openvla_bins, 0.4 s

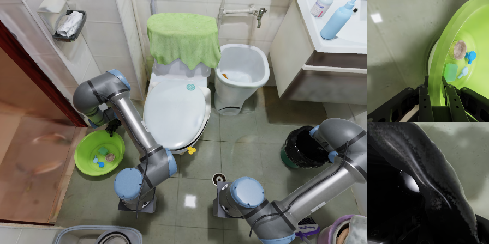R 885 238 1316, -9 42 90, 69 68 -25, 7. L -519 92 1471, -20 83 52, -31 45 -84, 25. Camera 1427, 2 -49 -87

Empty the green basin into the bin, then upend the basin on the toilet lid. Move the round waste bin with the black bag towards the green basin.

92 115 111 127 121 117 0 155 102 65 137 139 136 0
